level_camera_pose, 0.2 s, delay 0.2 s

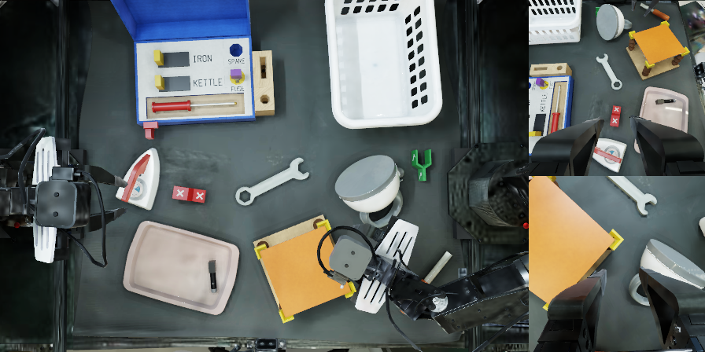R 147 708 -81, -36 88 31, 41 -15 90, 36. L -210 576 -7, 64 77 0, 0 0 -100, 28. Camera 857, -1 100 4, 100 1 0
R537677230464588531541485590036 L447644248564577500500500400028

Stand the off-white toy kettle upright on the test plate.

R561694230453586520501478597036 L447644248564577500499500400028
